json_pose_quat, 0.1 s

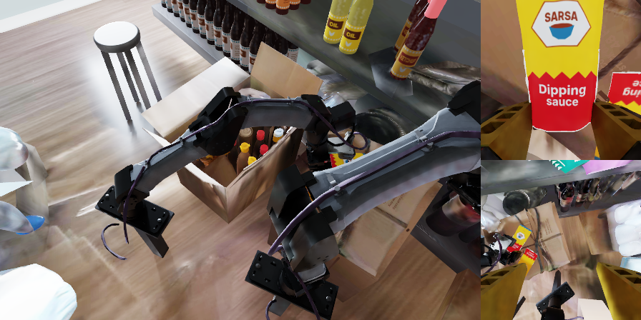R 202 -421 652, 40 -28 -87, -58 -81 0, 93. L 369 -197 346, 12 -25 -96, -92 -40 -1, 68. Camera -202 -189 1094, 53 24 -82, 42 -91 0
{"right": {"position": [0.202, -0.421, 0.652], "rotation": [0.075, 0.921, -0.297, 0.239], "gripper": 0.093}, "left": {"position": [0.369, -0.197, 0.346], "rotation": [0.071, 0.827, -0.545, 0.120], "gripper": 0.068}}

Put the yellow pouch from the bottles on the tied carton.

{"right": {"rotation": [0.075, 0.922, -0.296, 0.238]}, "left": {"position": [0.368, -0.206, 0.341], "rotation": [0.086, 0.824, -0.546, 0.126], "gripper": 0.062}}
